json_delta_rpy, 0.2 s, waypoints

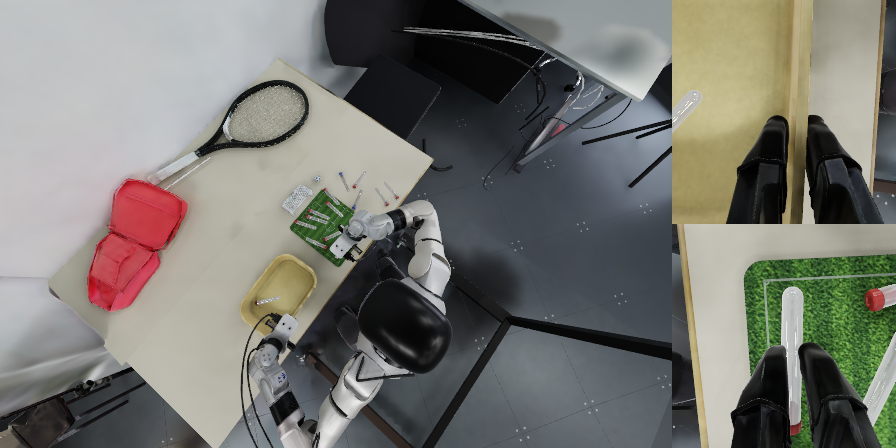R 215 -90 28, 3 44 -90, 100 -6 0, 10. L 210 190 50, 12 -54 -83, -99 -8 -9, 5. Camera 162 23 880, 15 -19 -97, -79 -61 0

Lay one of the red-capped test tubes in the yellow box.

{"right": {"position": {"x": -1.1, "y": -3.9, "z": 25.2}, "rotation": {"roll": 2.9, "pitch": 0.2, "yaw": 0.0}, "grip": 0.00}, "left": {"position": {"x": 0.3, "y": 0.0, "z": 0.0}, "rotation": {"roll": 0.0, "pitch": 0.0, "yaw": 0.1}, "grip": 0.00}}
